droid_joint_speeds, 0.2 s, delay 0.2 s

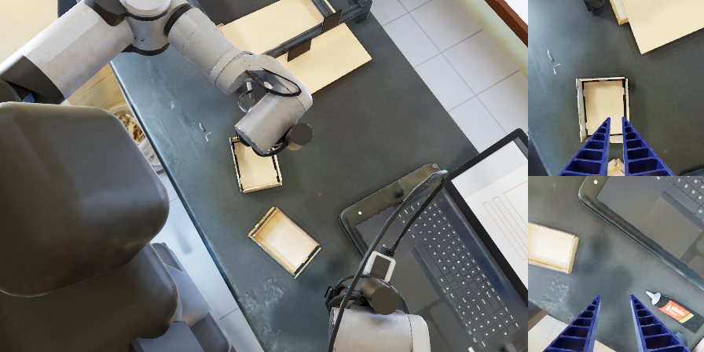R joints -40 -96 43 -129 -82 62 -70, 309 -301 151, 23 13 -96, 49 -87 -1, 40. L joints -88 36 -78 -93 76 93 -56, 381 88 122, 13 28 -95, 91 -41 0, 16. Camera 159 -212 1043, 17 24 -96, 81 -59 0

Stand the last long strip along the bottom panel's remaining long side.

done
